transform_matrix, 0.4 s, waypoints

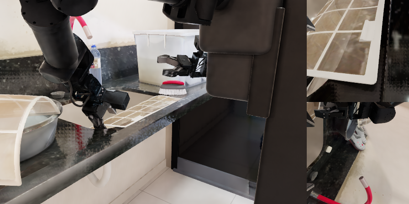R 277 -25 163, 66 75 3, 69 -61 39, 85. L 328 226 1, 13 -61 -78, -14 77 -62, 65. Camera -268 811 328, 54 -78 -30, -82 -57 0
right matrix: -0.312 0.687 0.656 0.277 0.236 -0.613 0.754 -0.025 0.920 0.390 0.029 0.163; gripper: 0.085
left matrix: -0.981 -0.142 0.133 0.328 -0.194 0.770 -0.608 0.226 -0.016 -0.622 -0.783 0.001; gripper: 0.065

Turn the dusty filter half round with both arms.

right matrix: -0.324 0.684 0.654 0.279 0.232 -0.613 0.756 -0.021 0.917 0.397 0.040 0.165
left matrix: -0.979 -0.149 0.138 0.329 -0.202 0.753 -0.626 0.225 -0.010 -0.641 -0.767 0.000; gripper: 0.064
